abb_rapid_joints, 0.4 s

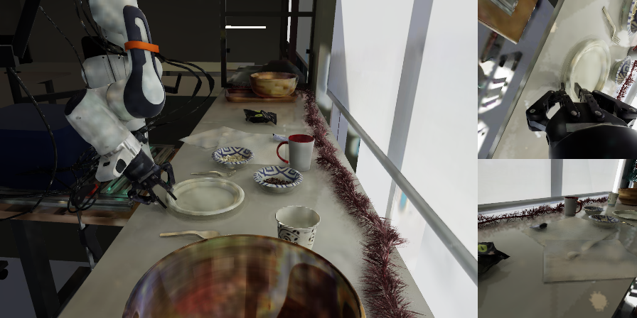R joints -60 10 -9 -147 53 136 -55, 232 -336 28, 45 28 -85, 72 45 53, 30. Camera 509 -1140 477, -10 92 -37, 99 10 0
MoveAbsJ [-59.6,10.2,-8.6,-146.7,52.5,136.3,-54.9], vmax, fine, tool0;
g_MoveTo 29.7;

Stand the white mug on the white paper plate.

MoveAbsJ [-59.4,2.6,-10.4,-148.3,45.8,132.6,-48.3], vmax, fine, tool0;
